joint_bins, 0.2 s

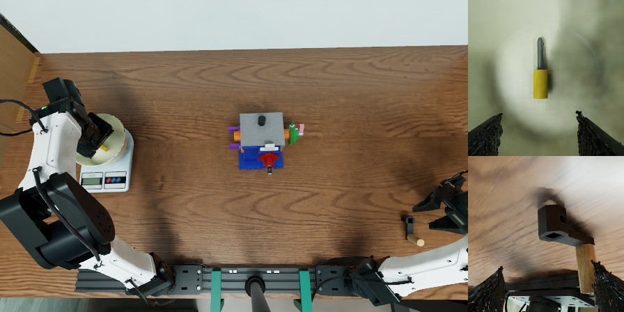R joints -53 114 78 -82 -7 -15, 159 -436 72, -17 47 -87, -68 -69 -24, 57. L joints 25 107 84 -50 -9 -32, 362 450 117, 17 27 -95, 85 -53 0, 43. Camera 68 33 799, 34 4 -94, 0 -100 -4

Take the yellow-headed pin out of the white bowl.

128 128 128 128 128 128 155 128 128 128 128 128 128 120
